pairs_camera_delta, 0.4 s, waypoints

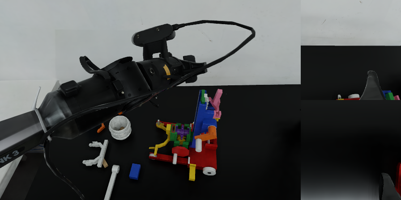R 627 74 735, 4 55 83, 100 -2 -3, 26. L 77 -76 440, 51 -26 82, 84 -5 -54, 45. Camera 635, -4 -68 -73

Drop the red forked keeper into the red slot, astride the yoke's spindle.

R: position x=+0 y=-2 z=+2 rotation rx=+1.0 ry=-0.2 rz=-0.7 grip=-1 | L: position x=+0 y=+0 z=+0 grip=+1
